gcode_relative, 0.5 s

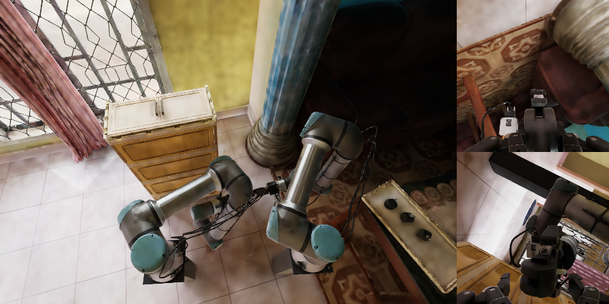R 352 -103 402, -20 98 -8, -47 -2 88, 73. L 344 -76 403, 36 -90 -26, 86 22 46, 37. Camera -124 43 1628, 54 -3 -84, -6 -100 0

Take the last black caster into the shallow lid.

T1 G91 G1 X-0.3 Y1.5 Z-0.1 A0.0 B0.2 C0.1 S32.2
T2 G91 G1 X0.3 Y0.2 Z0.0 A0.0 B0.0 C0.0 S0.0
